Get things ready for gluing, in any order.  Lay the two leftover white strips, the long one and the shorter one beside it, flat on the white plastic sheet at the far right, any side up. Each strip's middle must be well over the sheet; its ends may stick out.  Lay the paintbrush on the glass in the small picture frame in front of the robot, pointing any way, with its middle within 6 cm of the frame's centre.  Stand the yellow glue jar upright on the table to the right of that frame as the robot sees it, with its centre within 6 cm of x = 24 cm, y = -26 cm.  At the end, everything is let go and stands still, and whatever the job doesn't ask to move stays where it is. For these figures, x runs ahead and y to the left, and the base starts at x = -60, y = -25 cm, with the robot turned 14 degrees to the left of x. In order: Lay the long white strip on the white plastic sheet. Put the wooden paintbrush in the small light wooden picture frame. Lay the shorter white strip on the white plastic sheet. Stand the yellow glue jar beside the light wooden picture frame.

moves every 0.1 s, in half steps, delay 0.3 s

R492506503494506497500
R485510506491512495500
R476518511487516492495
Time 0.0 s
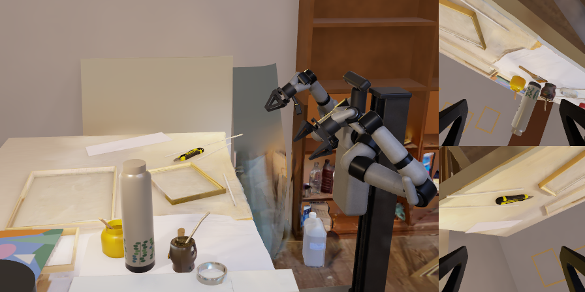C520 R547648778424564489482462409089e632674829 L565648654424564489546541422089e660676632

R472522510487518490495e488506500
R468524510484522488493e483504504
R468518514483526492500
R465518519481526489494
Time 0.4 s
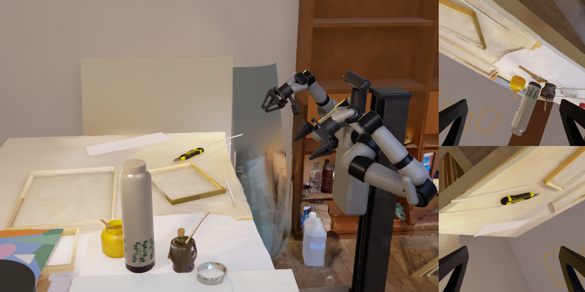C520 R543651780427567490470455416084e631674829 L565648654424564489546541421089e660676632

R464526513482524487500
R462526513482524487494
R464526513480526487500
R464526513480526487494
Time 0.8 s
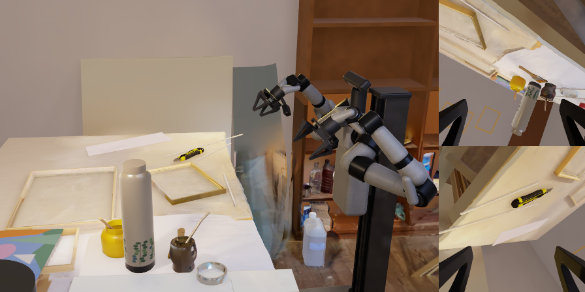C520 R535654784430571495452447430077e628673830 L565648654424564489546541422089e660676632

R464524513481524489500
R462524513481524489494
R462522513479526489500
R462522513480524487494
